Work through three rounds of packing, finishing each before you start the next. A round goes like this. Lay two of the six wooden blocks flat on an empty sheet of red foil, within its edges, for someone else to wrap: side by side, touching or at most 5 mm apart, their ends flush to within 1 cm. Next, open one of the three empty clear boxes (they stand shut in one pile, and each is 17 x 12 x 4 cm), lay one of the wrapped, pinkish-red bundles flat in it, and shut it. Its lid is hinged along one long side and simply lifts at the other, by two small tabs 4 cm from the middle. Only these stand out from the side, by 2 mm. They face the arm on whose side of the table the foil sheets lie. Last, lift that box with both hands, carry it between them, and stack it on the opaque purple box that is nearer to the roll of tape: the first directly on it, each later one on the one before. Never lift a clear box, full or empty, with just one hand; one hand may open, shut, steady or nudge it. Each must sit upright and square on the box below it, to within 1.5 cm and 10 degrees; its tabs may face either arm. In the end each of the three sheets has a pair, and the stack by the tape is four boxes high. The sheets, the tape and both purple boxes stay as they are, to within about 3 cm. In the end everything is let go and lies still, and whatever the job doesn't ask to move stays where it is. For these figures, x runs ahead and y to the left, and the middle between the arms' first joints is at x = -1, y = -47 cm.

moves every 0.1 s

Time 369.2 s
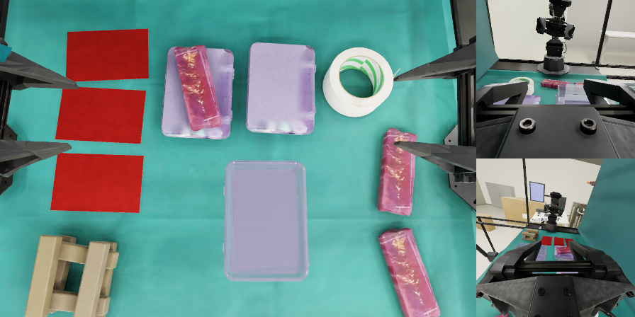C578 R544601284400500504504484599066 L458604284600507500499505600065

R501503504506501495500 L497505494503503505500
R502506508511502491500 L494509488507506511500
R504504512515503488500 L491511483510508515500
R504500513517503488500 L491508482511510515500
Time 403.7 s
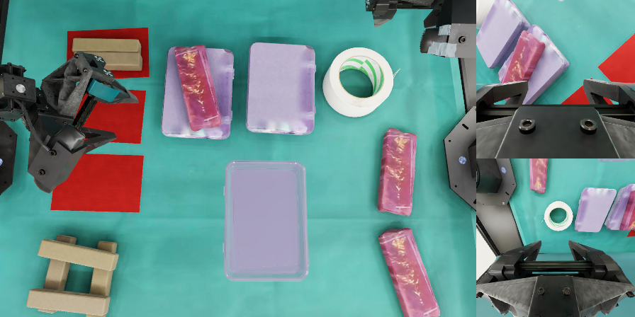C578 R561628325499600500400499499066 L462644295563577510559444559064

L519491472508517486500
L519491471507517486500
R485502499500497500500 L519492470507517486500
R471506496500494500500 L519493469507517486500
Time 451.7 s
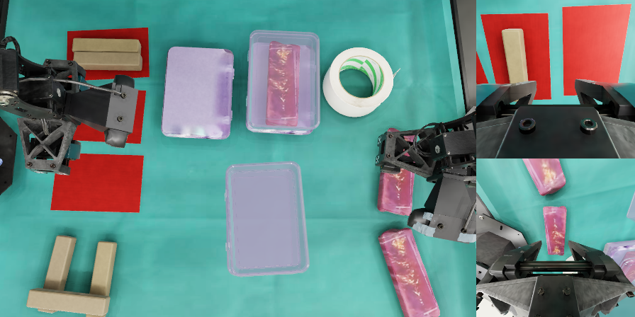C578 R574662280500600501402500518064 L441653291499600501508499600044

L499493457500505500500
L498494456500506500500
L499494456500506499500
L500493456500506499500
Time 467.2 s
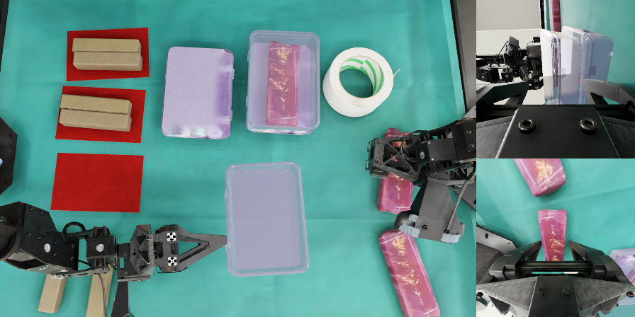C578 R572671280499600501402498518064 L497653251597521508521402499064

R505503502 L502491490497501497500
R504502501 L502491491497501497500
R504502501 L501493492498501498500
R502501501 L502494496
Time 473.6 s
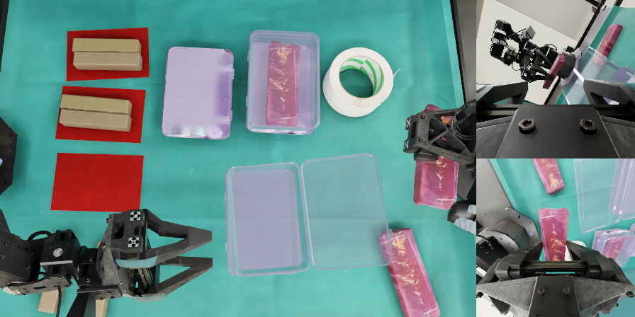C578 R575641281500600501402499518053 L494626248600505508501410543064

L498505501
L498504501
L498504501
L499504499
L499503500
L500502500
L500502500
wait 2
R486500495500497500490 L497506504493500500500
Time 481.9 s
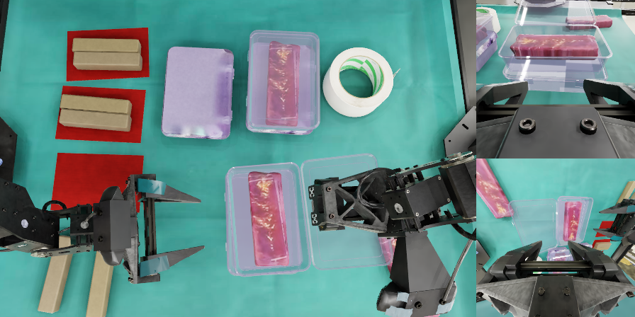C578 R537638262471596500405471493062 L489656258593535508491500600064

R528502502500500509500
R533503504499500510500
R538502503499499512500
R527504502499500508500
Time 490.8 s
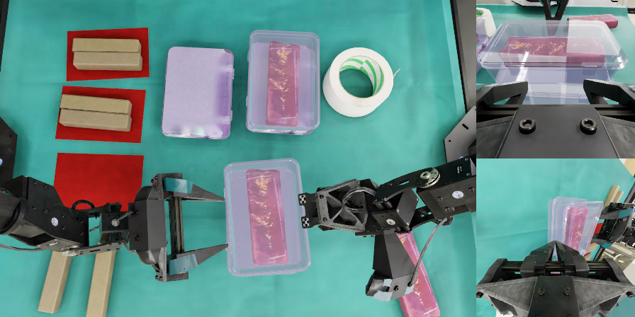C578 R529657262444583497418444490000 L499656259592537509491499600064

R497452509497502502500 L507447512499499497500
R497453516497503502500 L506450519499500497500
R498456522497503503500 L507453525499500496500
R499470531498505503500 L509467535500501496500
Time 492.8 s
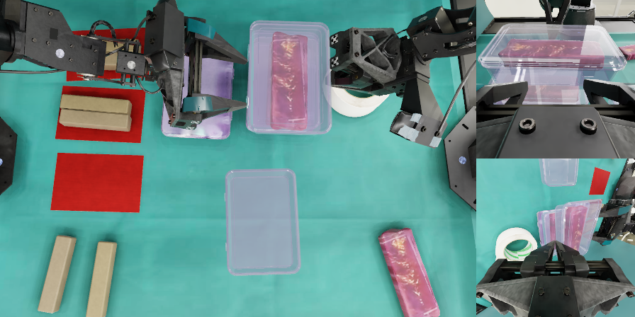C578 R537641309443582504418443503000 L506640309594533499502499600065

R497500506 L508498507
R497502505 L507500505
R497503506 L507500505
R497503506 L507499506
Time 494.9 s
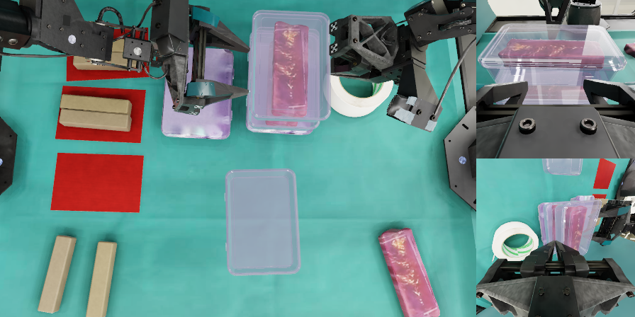C578 R538644315444583504418444503000 L507643315595532498503499600065

R494507498 L505504497
R494510497 L505506496
R494512496 L504508496
R495511494 L504508495
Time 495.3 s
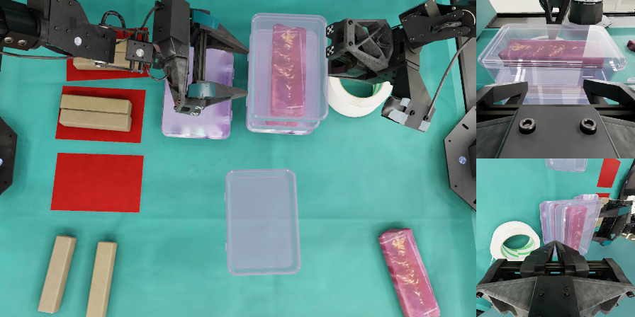C578 R538648316444583505417444503000 L507647316595532498502499600065

R495510494 L505507494
R494506494 L505505494
R494504494 L505504493
R495503494 L504503493
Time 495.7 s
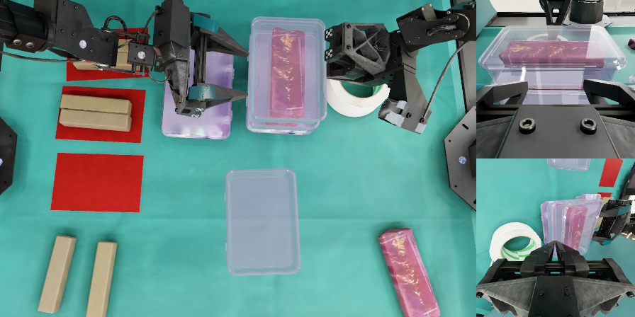C578 R538650316444582505418443503000 L507649316595531498502500600065

R495502495 L504502495
R496502497 L502503495
R497500498 L502504498
R499499498 L499505499
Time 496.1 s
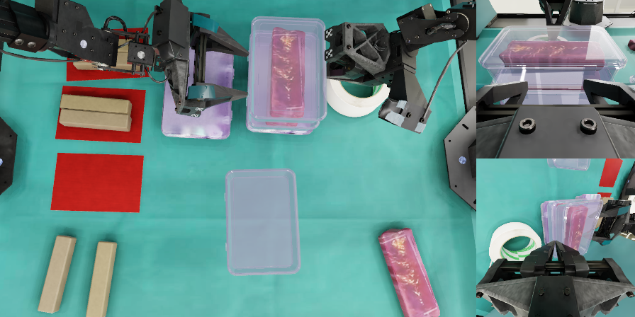C578 R538650316443582505418443503000 L507649316595530498503500600065

R501498500 L498503500
R504498499 L496501499
R507498500 L492503499
R507499498 L492502499
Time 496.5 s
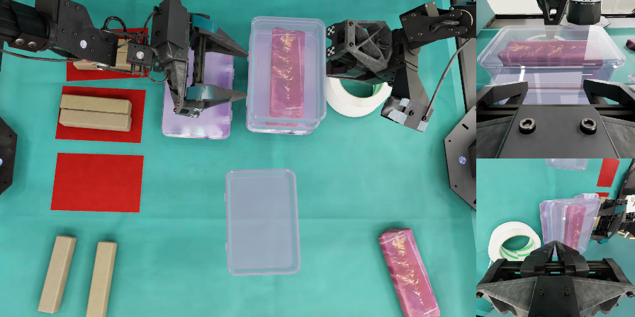C578 R538649316442581505419442503000 L507650316595530496504500600065

R507501497 L493503500
R507504496 L494502501
R507505496 L495501501
R507506497 L496501501
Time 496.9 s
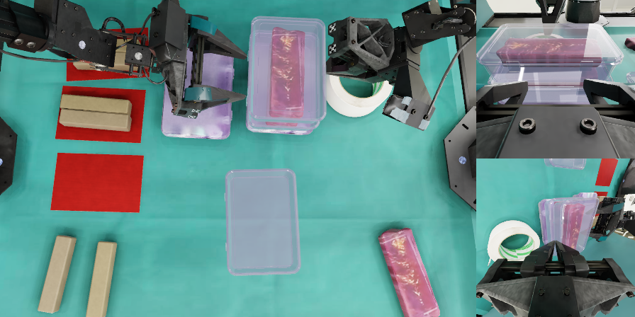C578 R538649317441581505419441503000 L506650316595530496504500600065

R507506495 L496500502
R505504497 L497500501
R503502499 L498499501
R502502499
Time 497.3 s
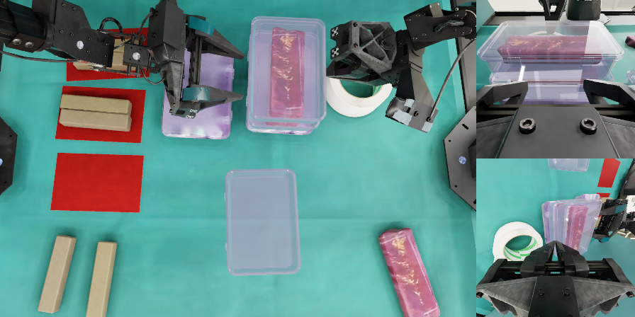C578 R539650316442582504418442504000 L505650316595530496504500600065

L499498501
hold
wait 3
R505485500 L490493499500497500500
R510472500 L479486500500495501500
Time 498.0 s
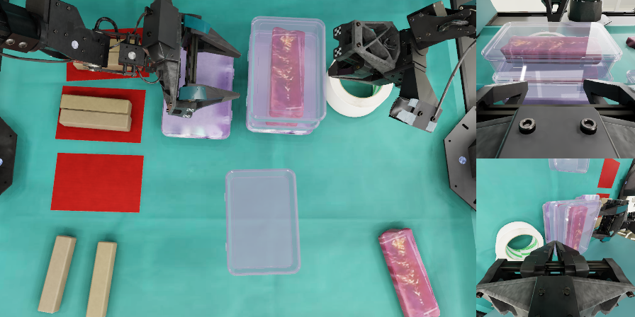C578 R541648315443582503418443503000 L503649316595530498502500600065

R508475500 L482488501500496501500
R511472493499501499500 L484486503500490501500
R516467484497501497500 L484482503500483500500
R516476474496500495540 L484481498500482501500
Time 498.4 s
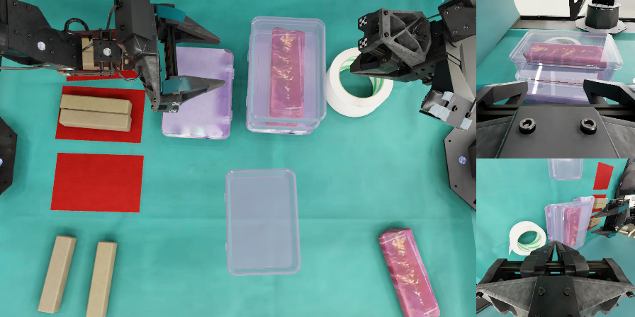C578 R547639312445584502417445507005 L497642318595530513487498599065

R514491466496498493540 L486484491499486502500
R511502460495497491540 L486487492499487503500
R509505471496497493535 L490493495499491503500
R509507472497497493522 L492499487500498506500
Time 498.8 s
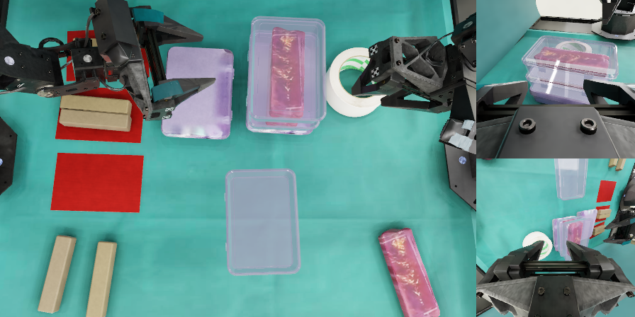C578 R550637300452588496412452508059 L492637316591532526473497596065

R512509468496497491510 L490504482502503509500
R514510460496495490500 L489507475503506512500
R511508470498496493500 L493506480502505509500
R511508471499496493500 L493507481502506509500
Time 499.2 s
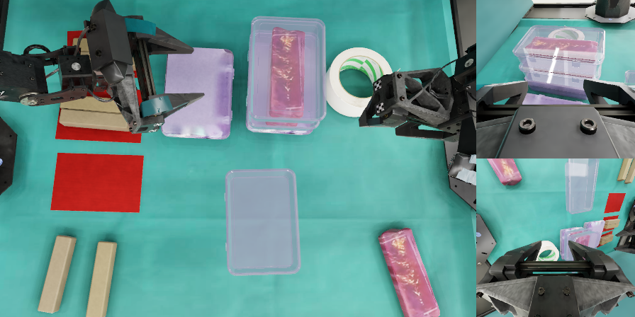C578 R555640289460591491408461507064 L488637311588540524478491597065

R512510468499495491500 L492508479503508510500
R514510461499493489500 L491508476504509511500
R511508471499495492500 L494508480504507509500
R511509472500494492500 L495508480503507509500
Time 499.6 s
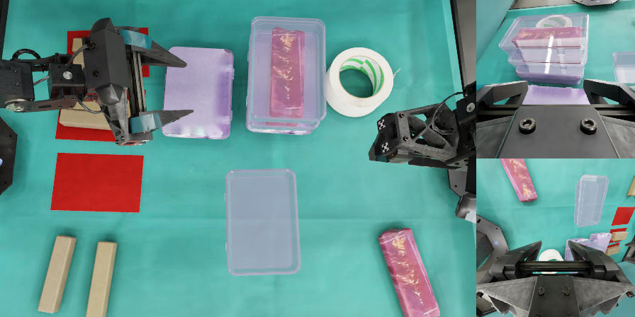C578 R559642278469594488405469502064 L485638305586548519487484598065

R512510469501494491500 L493509479503508510500
R515511461502491489500 L491509476504510511500
R511508471502493492500 L494508482503508508500
R509507472502493493500 L493508482503508508496
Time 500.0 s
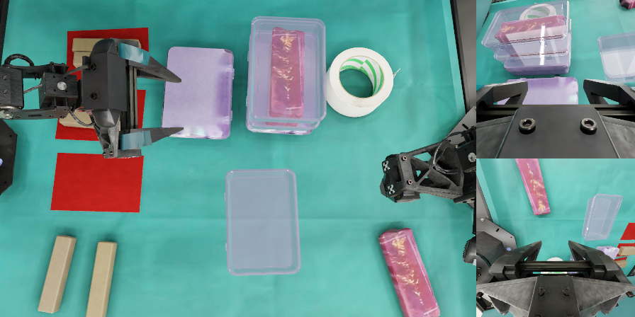C578 R564645268480597487402479495064 L482639299582555514497480598064

R508506469503493493500 L492508481504509510500
R511508460504491492500 L491509476504511511500
R508505470503493495500 L494508482503508508500
R507504470504494496500 L496505483503508508500
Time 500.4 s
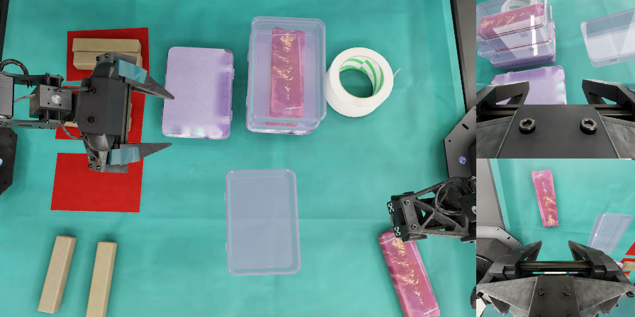C578 R568648257489599490402488487064 L478641294577563509508476597062

R508505467505494495500 L495506481504510509500
R511506459506491494500 L494506478504512510500
R507504470505493496500 L498502482502508506500
R507510472505495497500 L498502482502508506500
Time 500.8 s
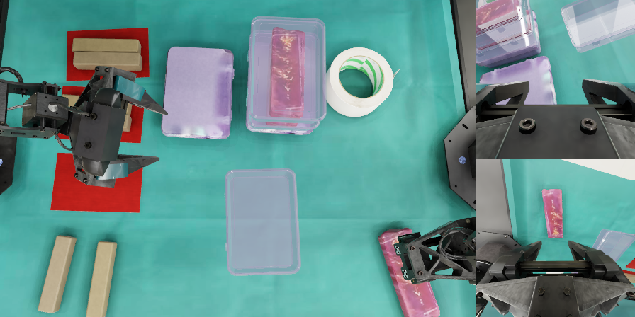C578 R572650247497600496402496480064 L475643288571570504521472594062

R507516471505496498500 L496502479503510508500
R508517468505494498500 L496503478504511508500
R505525478503495499500 L494503475505514509500
R500530486 L492504471506517511500
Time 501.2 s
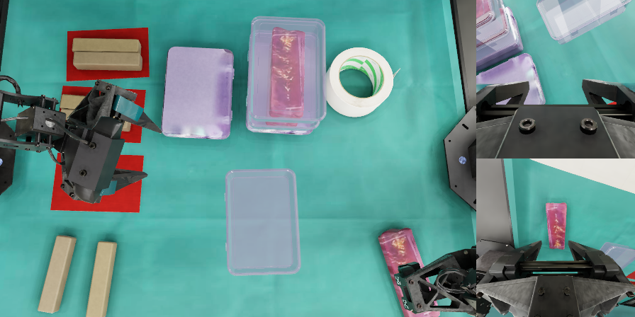C578 R574657239499600500403499475064 L471644282564577499537470588062

R498523494 L491505469507518512495
R501513498 L490504468507518512495
R501504498 L490505469507519512500
R502503499 L489505470507519512500
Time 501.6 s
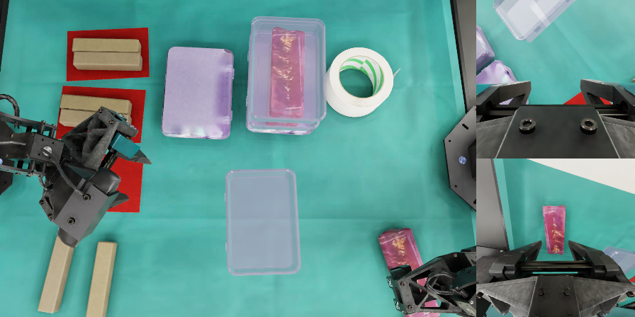C578 R574661238499600500403499475064 L466646272552585493559470575057

R502503500 L490506470507519512500
R502502499 L490507470507519513500
L489507470507519512500
L489507470507519512500
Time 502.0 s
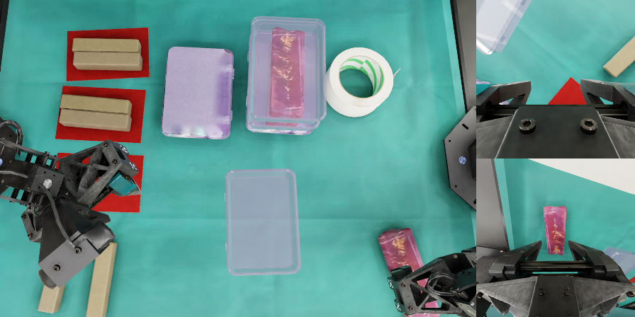C578 R574662238499600500403499475064 L461647263538592490578473557057

L490507471507520511500
L490507471507520511500
L489507471507519511500
L489507471507519511500
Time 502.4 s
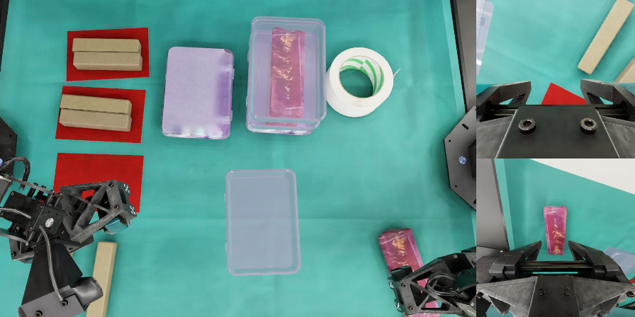C578 R574662238499600500403499475064 L456649254525596490592480535057

L488507470508520511495
L489507471508520511495
L488507471507520511500
L488507472507520511500
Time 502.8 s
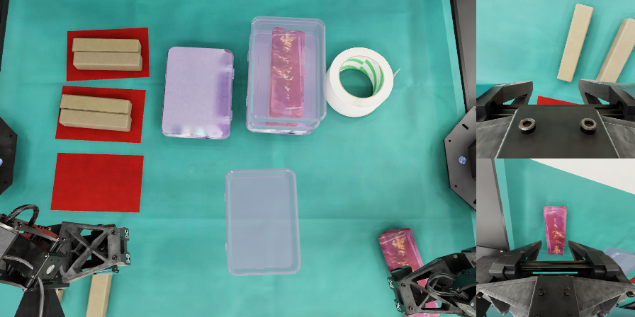C578 R574662238499600500403499475064 L452650246512599494599489510053

L489513474507518510500
L491517477506515508500
L493518481505512507500
L496513488503508504500
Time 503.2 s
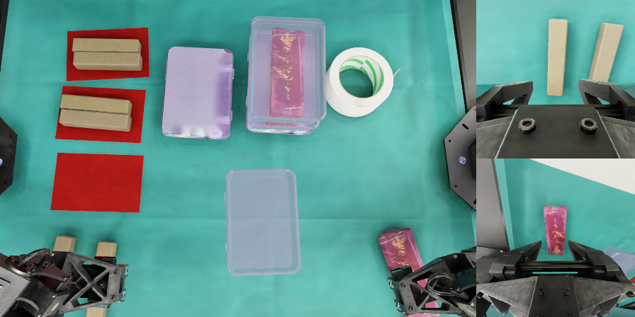C578 R574662238499600500403499475064 L448655240503600499600497493053

L499513492502504503500
L500513495
L500514495
L499513495
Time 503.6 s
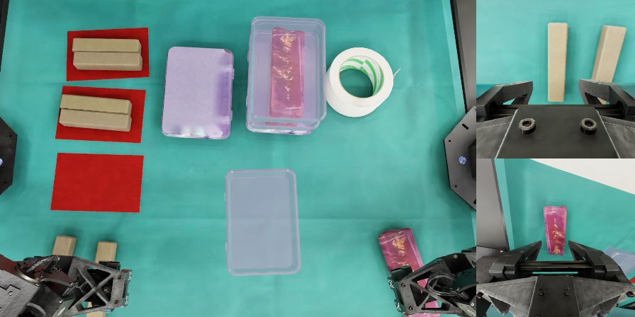C578 R574662238499600500403499475064 L449657238502600499600497492053

L498515497502502502500
L496515497502502502500
L495515498502502502500
L496513498502502502500
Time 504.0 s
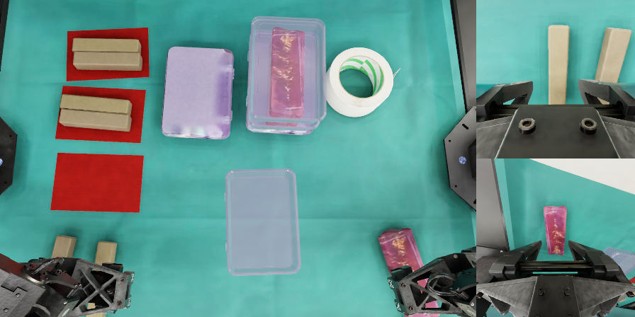C578 R574662238499600500403499475064 L449660238503600499600497491053

L496510499502501502500
L497508499
L497507499
L496507499502501502500
L496506499
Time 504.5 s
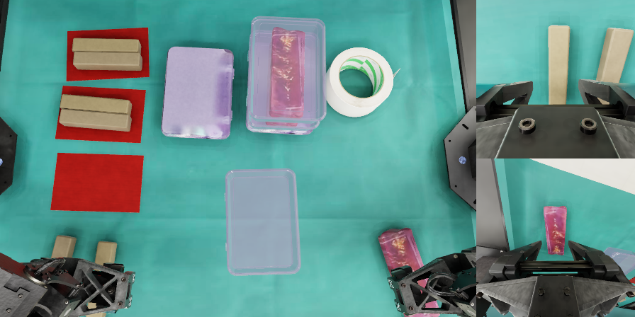C578 R574662238499600500403499475064 L449661238503600499600497491053

L496506499
L497505499
L498503500
hold
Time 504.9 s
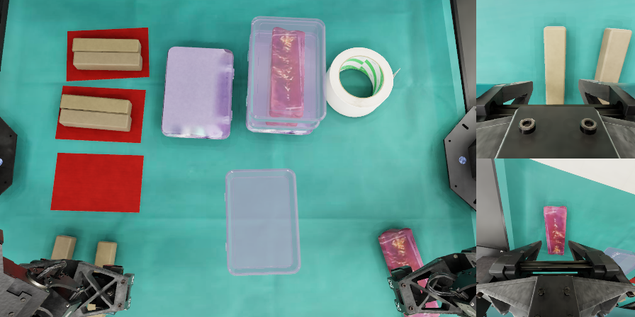C578 R574662238499600500403499475064 L448662238501600501599499490053

hold
hold
hold
L501506499
L501511499
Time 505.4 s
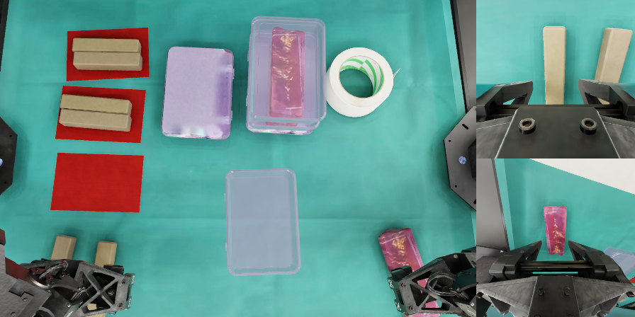C578 R574662238499600500403499475064 L448664238501600501599499490053

L500515500
L499516500
L500516500
L500516500
